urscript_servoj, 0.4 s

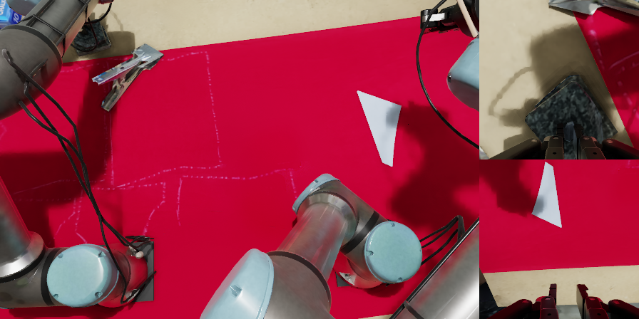R joints 44 -126 111 -95 -71 -42, 373 -374 410, 46 -1 -89, 0 100 -1, 26. L joints 88 -52 81 -118 -90 -72, 706 413 47, -1 0 -100, -94 35 1, 14. Camera -14 -5 945, 30 -1 -95, -7 -100 -1
servoj([0.7716, -2.2033, 1.9393, -1.6649, -1.2413, -0.7366]) # right
rq_move(178) # right
servoj([1.5369, -0.9154, 1.4145, -2.0662, -1.5721, -1.2486]) # left
rq_move(215) # left

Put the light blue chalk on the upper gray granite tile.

servoj([1.5310, -0.9158, 1.4247, -2.0761, -1.5720, -1.2549]) # left
rq_move(255) # left
